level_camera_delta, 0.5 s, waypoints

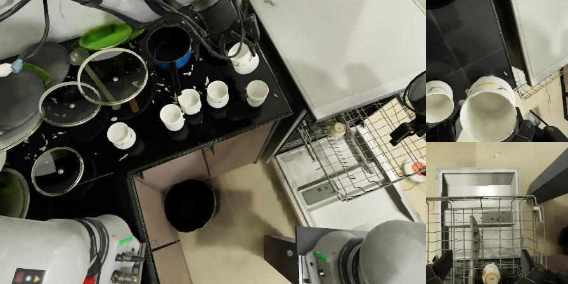R 568 727 251, 4 97 -22, -95 -4 -32, 89. L 56 542 429, 45 87 -19, 89 -46 -2, 66. Camera 718, -4 94 33, 100 4 0

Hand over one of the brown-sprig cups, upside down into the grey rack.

R399393513523510569499 L595467428465475425460
